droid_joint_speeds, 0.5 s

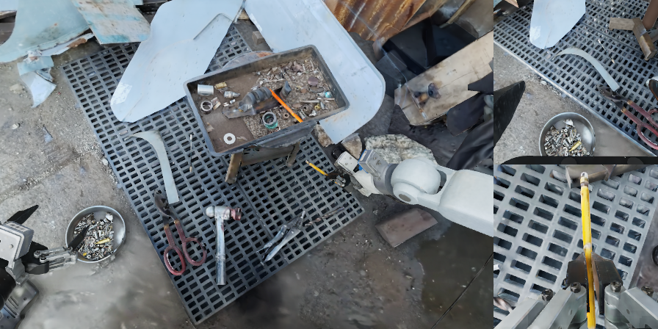R joints -11 37 -67 90 53 -28 -2, 455 -188 86, 33 29 -90, 79 -60 10, 7. L joints 118 -60 -84 -115 -28 21 53, 299 444 342, 74 -32 -59, -39 -92 0, 101. Camera 160 192 1006, 34 -14 -93, -5 -99 13

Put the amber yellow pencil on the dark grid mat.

[-0.07, 0.11, -0.03, -0.20, -0.03, 0.11, -0.01, 1.00, 0.00, 0.00, 0.00, 0.00, 0.00, 0.00, 0.00, 0.00]
